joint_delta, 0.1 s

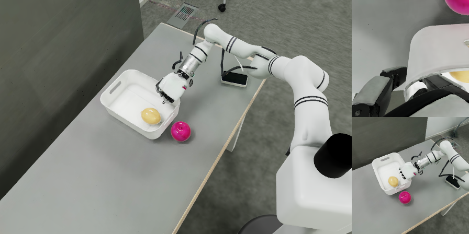R joints 35 -43 -95 53 103 -83 -121, 444 80 80, 49 -2 -87, 6 100 1, 3, tips 32 57 146, 30 86 151, 9 70 85, -9 71 80, -29 73 76. Camera -12 687 1143, 30 -43 -85, -83 -56 0

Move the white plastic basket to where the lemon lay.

R503502503499501498500497t500500500
